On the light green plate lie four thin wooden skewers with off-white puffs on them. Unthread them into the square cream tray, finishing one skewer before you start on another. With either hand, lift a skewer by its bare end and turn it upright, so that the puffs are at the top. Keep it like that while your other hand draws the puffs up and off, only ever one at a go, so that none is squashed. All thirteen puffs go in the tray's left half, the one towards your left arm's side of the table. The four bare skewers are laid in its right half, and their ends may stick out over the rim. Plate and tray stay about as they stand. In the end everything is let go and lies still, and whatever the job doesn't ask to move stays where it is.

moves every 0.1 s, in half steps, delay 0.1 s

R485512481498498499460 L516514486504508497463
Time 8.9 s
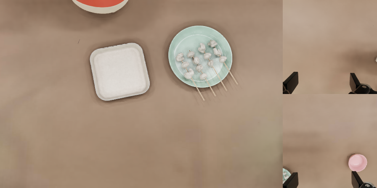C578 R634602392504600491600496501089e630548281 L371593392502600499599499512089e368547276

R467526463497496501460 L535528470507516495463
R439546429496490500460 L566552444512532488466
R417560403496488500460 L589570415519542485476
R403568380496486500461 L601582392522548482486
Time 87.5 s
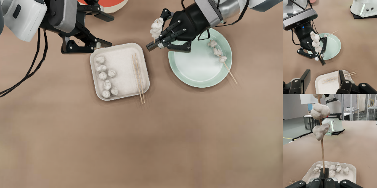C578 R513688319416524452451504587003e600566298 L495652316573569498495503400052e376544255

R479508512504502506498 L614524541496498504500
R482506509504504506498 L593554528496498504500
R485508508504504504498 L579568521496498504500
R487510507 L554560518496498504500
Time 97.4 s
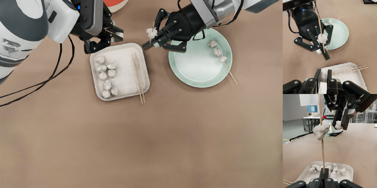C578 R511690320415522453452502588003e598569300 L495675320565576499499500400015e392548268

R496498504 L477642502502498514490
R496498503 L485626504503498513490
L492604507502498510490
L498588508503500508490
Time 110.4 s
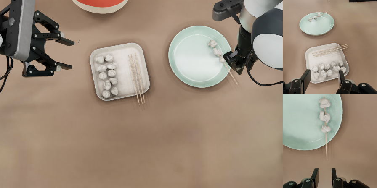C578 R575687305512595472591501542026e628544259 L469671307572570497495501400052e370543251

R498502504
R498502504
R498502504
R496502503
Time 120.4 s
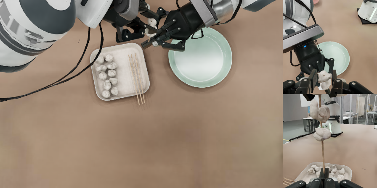C578 R510690321415521452451501587003e597569301 L516658322571570497495501400025e394549268

L496498498500500500485
L496470498500500500488
L496442498500500500488
L476418495499500502488
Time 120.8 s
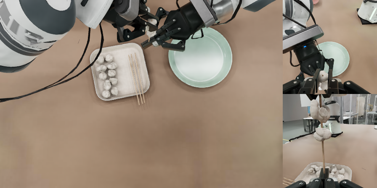C578 R510690321415521452451501587003e597569301 L516658322571570497495501400017e393549268

L454402488
R502502496 L416450476496500503490
R503504495 L384506464496502504490
R503504495 L382588459496506512490
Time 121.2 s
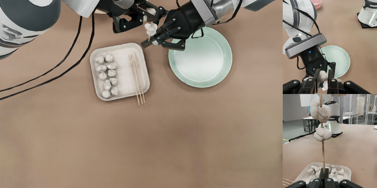C578 R510689321415522452451501587003e598569300 L512648323572570499496503400017e388547264

L397638460496510516490
L420664467497514519490
L437672478498514517490
L449672486500512518490
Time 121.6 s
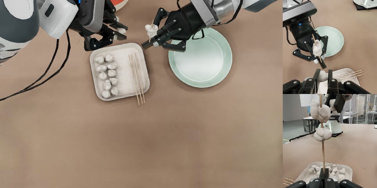C578 R510689320415522452452501587003e598569300 L498666318566575496492501400017e387547264

L454670493501512516490
L462654497501510516490
L469636500503508513490
L481610506502506510490
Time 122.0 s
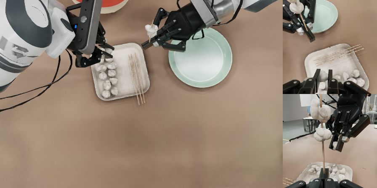C578 R510689320415522452451501587003e598569300 L490690315559580492486500401017e397551272

L489592508501506507490
L497568510
L502550510
L504530509502500501514
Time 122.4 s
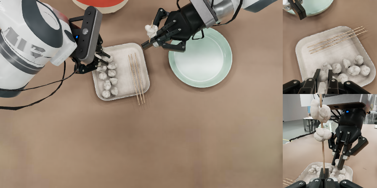C578 R510689320415522452451501587003e598569300 L487704314556582490483500401017e404557279

L504516506502500501514
L504506506502500501514
L503502504500500500505
L503476504
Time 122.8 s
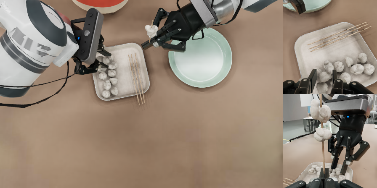C578 R510689320415522452451501587003e598569300 L487706315556583491483500401031e406558280

L503452504501498498500
L520408510499494493514
L536370513497490487514
L551346514495488482511
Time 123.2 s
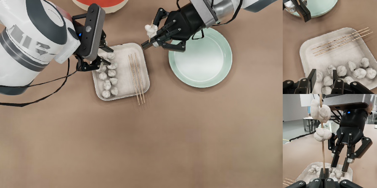C578 R510689320415522452451501587003e598569300 L490701317557582492484502401037e404557279

L558336513495488479500
L563342509493488479500
L567352509493488479500
L571388502491490482500
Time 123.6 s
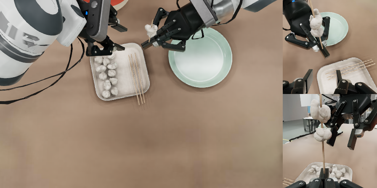C578 R510689320415522452451501587003e598569300 L500679322566575497491504400044e397551272

L573420496493494487500
L572456491492498494500
L571480488492500498500
L551496492493500501500
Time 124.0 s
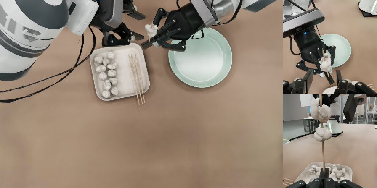C578 R510689320415522452451501587003e598569300 L510665323572570498495503400044e395550270

L531506495
L514510498
L507508499
L504506497
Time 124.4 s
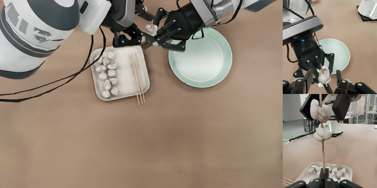C578 R510689320415522452451501587003e598569300 L515665322572569497494502400044e397551271

L504504497
L504504497
hold
hold
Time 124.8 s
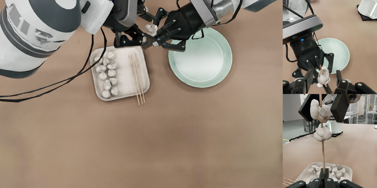C578 R510689320415522452451501587003e598569300 L515665322571570497495500400044e397551271

hold
hold
hold
hold
L498498504500500500461
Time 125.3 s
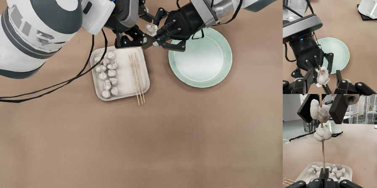C578 R510689320415522452451501587003e598569300 L516666322571570497495500400044e398551271

L498496504500500500461
L498498504500500500464
L499498502500500500474
L498498499500500500483
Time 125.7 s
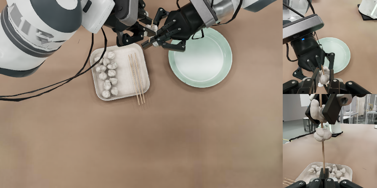C578 R510689320415522452451501587003e598569300 L515665322571570497495500400017e398551271

L498498499500500500493
L498470499500500500494
L498442499500500500494
L498406499
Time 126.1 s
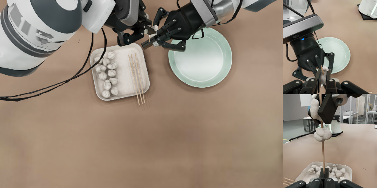C578 R510689321415522452451501587003e598569300 L516665322570571497495500400011e397551271

L496374498
L468378479
R500502496 L436390457499500493490
R502506496 L409454437499502497490
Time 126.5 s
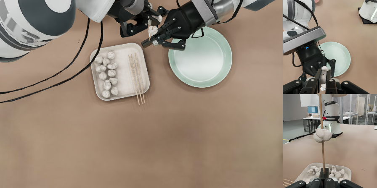C578 R510688321415522452451500587003e598569300 L516654323570572498496501400011e392548267

R503508499 L387514422499506502490
R504504502 L392588422496508509490
L408636430498512513490
R501498503 L428658442500514513490
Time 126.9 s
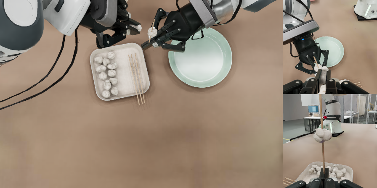C578 R510690320415522452451501587003e597569300 L504656316568573498495501400011e385546261

R500496504 L443666454502516514490
R500496504 L453666463504514515490
R500496504 L461662467504514515490
R500496504 L469646473505512513490
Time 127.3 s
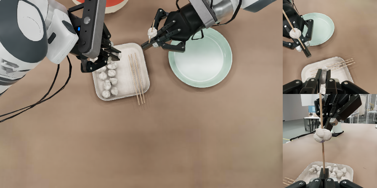C578 R510690320415522452451501587003e597569300 L494680309562578493489499401011e392548266

R500496504 L476628477506510510490
R499496502 L487604485505508507490
R499496502 L494588490504506504490
R498496499 L499566497505504503490
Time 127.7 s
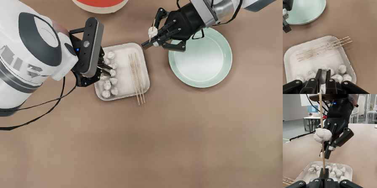C578 R510690320415522452451501587003e597569300 L489699305557582490485498401011e402554273

R498496499 L502548501506504501490
R498496499 L504530504504502500519
R498496499 L504514506505502498519
R498496499 L504506506505502498519
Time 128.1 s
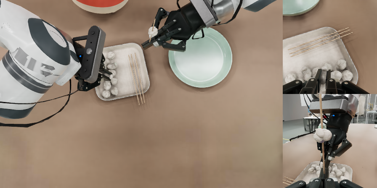C578 R511690320415522452451501587003e597569300 L489706304555583489484498401016e407557277

R498496499 L502502505505502498510
R498496499 L503476504
R498496499 L503452504
R498496499 L518416522504496493514
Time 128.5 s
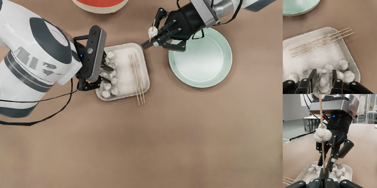C578 R510690320415522452451501587003e597569300 L489706305555583490483499401030e407557277

L532384538502492487514
L547366554501488480511
L554360567498486477500
L560370568495486475500
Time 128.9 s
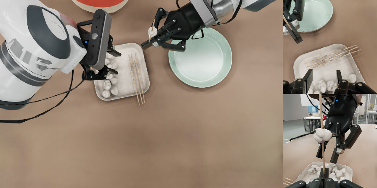C578 R510689320415522452451501587003e598569300 L496692311560580494487502401045e402554274

L564380565495486475500
L566410546494490481500
L571434528494494486500
L570462508494498490500
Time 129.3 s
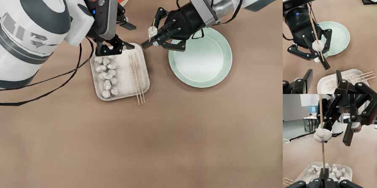C578 R510689320415522452451501587003e598569300 L505676322569573499495503400045e398552272

L571482497494500495500
L552498490
L533506492
L516508495
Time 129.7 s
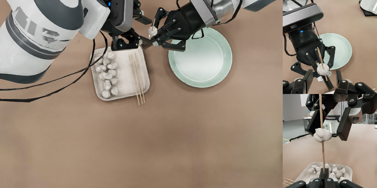C578 R510689320415522452451501587003e598569300 L514671323571570498496501400045e400553273

L506506496
L504504497
L502502496
L502500496
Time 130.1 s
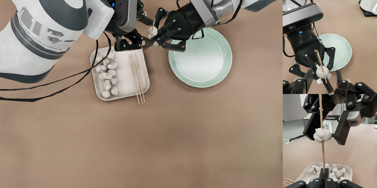C578 R510689320415522452451501587003e598569300 L515672322571570497496501400045e401553274

hold
hold
hold
hold
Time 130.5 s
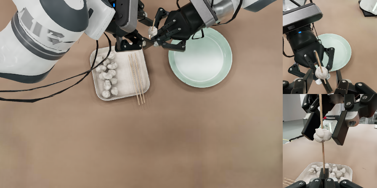C578 R510689320415522452451501587003e598569300 L515672322571570497495500400045e401553274

hold
hold
L503502504500500500460
L504504504500500500460
L504504504500500500463
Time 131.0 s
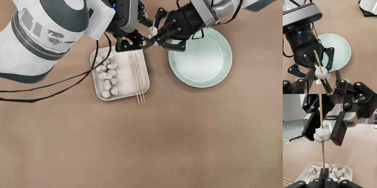C578 R510689320415522452451501587003e598569300 L516672322571570497495500400036e401553274

L503502504500500500473
L501502503500500500483
R500500504 L501502498500500500490
R500500504 L501474498500500500490
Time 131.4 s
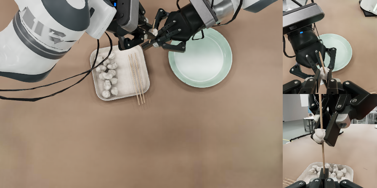C578 R510689320415522452451501587003e598569300 L516673323571570497496500400015e401554274

R500500504 L500446500500500500490
R500500504 L500408500
L498376499
R498506499 L496354494
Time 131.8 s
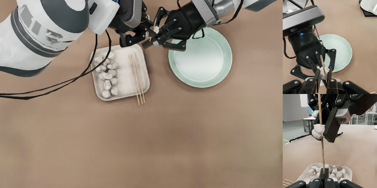C578 R510688321415521453452501588003e598569300 L517669324570572497495500400015e400553273

R498512495 L490342488
R499518493 L460370455499500493490
R501520494 L427400426499500493490
R502522496 L405468404499504497490
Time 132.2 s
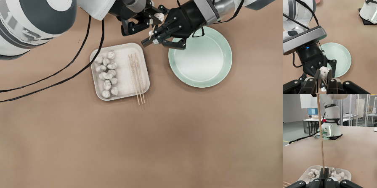C578 R510687321414520452451500587003e598568300 L517653323570572498496501400015e393549267

R504522500 L393524391499506502490
R502512501 L399588403498510508490
L411632422501512512490
R499496502497506492498 L427654444504512515490
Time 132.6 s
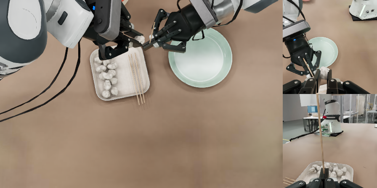C578 R511690320415522452452502587003e598569300 L505657310569573495494499400015e385546260

R502494501495512484498 L441662457505510516490
R506492492485524468498 L452662463506510514490
R513488482478534454498 L457658465506510514490
R519480471474540445498 L463642471507510513490
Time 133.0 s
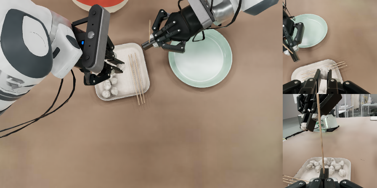C578 R511693321414529457458510590003e598567298 L496680302562578492489498401015e393548264

R523472467472542439498 L473624478507510513490
R525468463470544438498 L485600486507508508490
R528468462470546438498 L491584491506506505490
R529472463470548438498 L496562500505504503490
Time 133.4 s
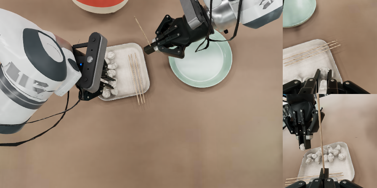C578 R513695319419550469484532593003e600558286 L491699296557582489484498401015e403553270

R530476466470548438498 L499546506506502501490
R528480462470548438498 L502526510506500501516
R524484461470546438498 L503512508505500498516
R517486457471544437498 L503502508505500498515
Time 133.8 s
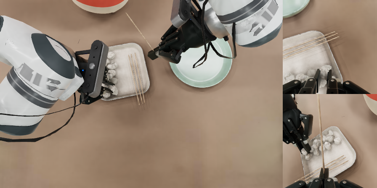C578 R516694315433571478520545587003e603552275 L490706296555583489483498401019e408557274

R510488458473540442498 L501498507505500498506
R508490466480534454498 L499496506
R502492465481532457498 L496476507
R500492473486526466498 L496476504
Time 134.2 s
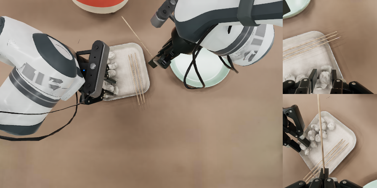C578 R517694309451585479548546574003e603550270 L491707296556582490483499401030e409558274

R495492469485528463498 L496456504
R494490477487524471498 L496458500
R484492465483530462498 L477424506500498496523
R476494454478536451498 L457396510499494493523
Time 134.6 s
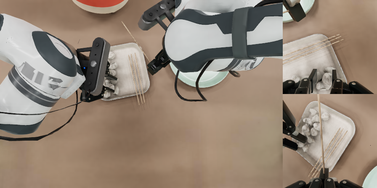C578 R517694305464591478565541563003e602550268 L492704298556582491483501401031e406556272

R469498442471542441498 L425372521496490485519
R462502437469544436498 L399358528495488478510
R460508437469546431498 L386360528495488473500
R459514444469546431498 L379366527494488472500
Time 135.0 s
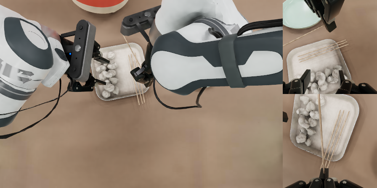C578 R513692295483594471585529544003e599552268 L485689304561579495489502401052e394549267

R467538459474538440498 L395388513494490477500
R473560473479532447498 L414408502494492481500
R485580490487520462498 L444438488493496487500
R494588499491512473498 L465462480495500493500
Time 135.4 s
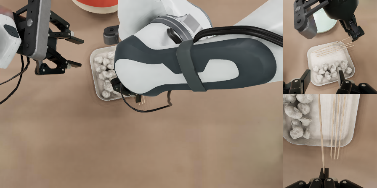C578 R508696286500592460597510523003e589558271 L473675310569572499495503400052e376544257

R498562504495506482498 L479480479494502495500
R500534504497502487498 L485490481495502497500
R497508505499502493498 L487494485
R497494505 L488494488
